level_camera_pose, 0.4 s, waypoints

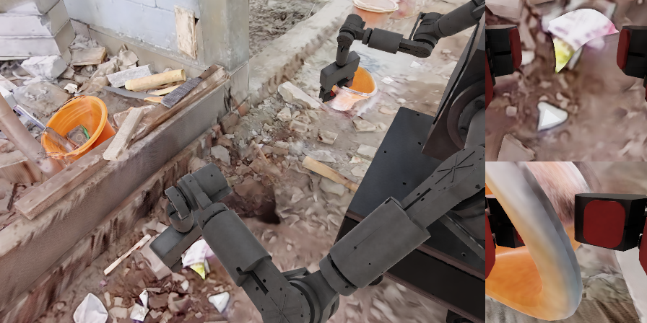R 489 972 1470, 17 88 45, -85 36 -37, 1. L -141 928 549, -6 94 34, 72 -20 67, 106. Camera 1058, 1 70 71, 100 -2 0
R622743617517588545415536463001 L465732387494594534572480567106

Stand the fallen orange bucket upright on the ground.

R621744617518587545415536463000
